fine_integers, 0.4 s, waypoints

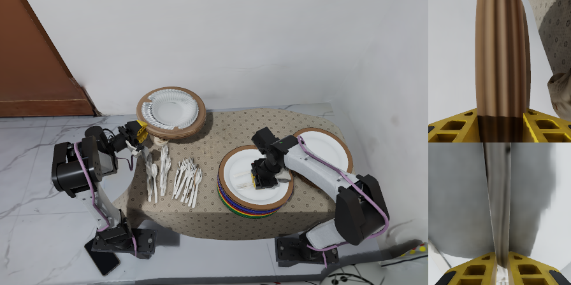R 200 -130 101, -8 23 -97, -97 -25 1, 8. L 381 288 138, 69 -72 -8, -7 4 -100, 29. Camera -159 19 965, 51 1 -86, 5 -100 2
19986,-13022,10097,-23659,18263,3035,771,38078,28822,13823,-7690,18499,-17254,2933

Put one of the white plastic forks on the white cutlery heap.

18848,-13084,16006,-24001,18195,3068,132,38068,28796,13820,-7680,18508,-17267,0
